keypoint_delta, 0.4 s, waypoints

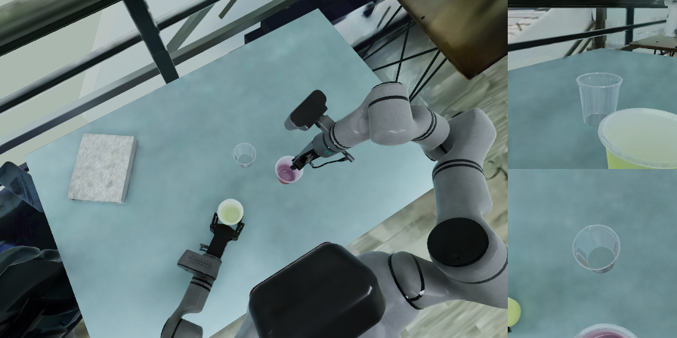R 115 674 221, -29 96 6, 64 14 76, 3. L -70 815 87, 32 35 88, 94 1 -35, 56. Camera 855, 0 96 28, 100 0 0

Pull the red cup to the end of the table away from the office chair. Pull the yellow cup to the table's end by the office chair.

R638529565506500526507499511 L402493400429496540428497490
